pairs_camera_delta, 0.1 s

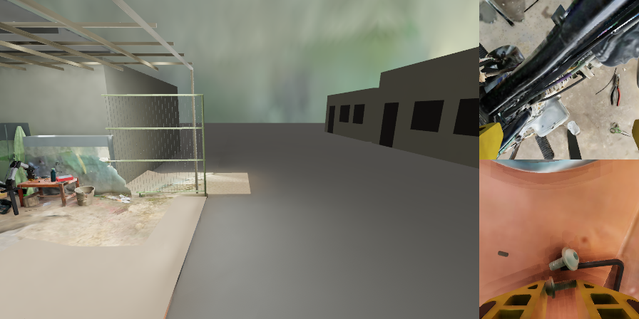R -3516 357 3733, -5 93 37, 95 -7 29, 20. L -3995 269 2800, -38 84 40, 46 -20 86, 94. Camera 1173, 0 -98 -22

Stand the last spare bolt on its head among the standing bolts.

R: position x=-8 y=-40 z=-2 rotation rx=+6.3 ry=+0.1 rz=+1.1 grip=-4 | L: position x=+0 y=+0 z=+0 rotation rx=+0.0 ry=+0.0 rz=+0.1
